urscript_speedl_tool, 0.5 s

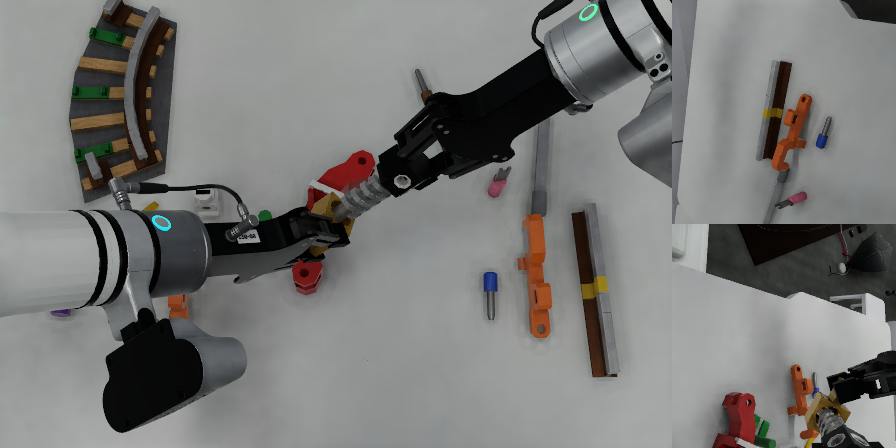R 58 538 252, -69 70 -18, -71 -71 -3, 30. L -12 585 205, 64 71 30, -68 70 -19, 23. Camera 790, 0 93 35, 100 0 0

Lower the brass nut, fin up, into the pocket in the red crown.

speedl(in_tool([-0.001, 0.001, 0.000, -0.01, 0.01, 1.18]), a=5) # right
rq_move(255) # right
speedl(in_tool([0.000, -0.007, -0.002, -0.05, 0.01, -0.03]), a=5) # left
rq_move(255) # left
